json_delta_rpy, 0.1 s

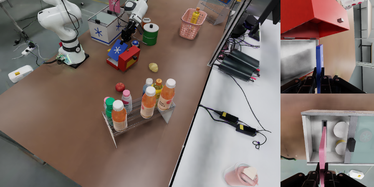R 20 31 304, -30 -2 -95, 3 -100 2, 9. L 306 -309 143, -9 -82 -56, -11 -55 83, 9. Camera 867 -1152 877, -24 54 -81, 88 47 5

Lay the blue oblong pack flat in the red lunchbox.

{"right": {"position": {"x": 0.1, "y": -0.2, "z": -4.2}, "grip": 0.00}, "left": {"position": {"x": 0.1, "y": -0.2, "z": 0.3}, "rotation": {"roll": 0.0, "pitch": -0.1, "yaw": -0.1}, "grip": 0.00}}
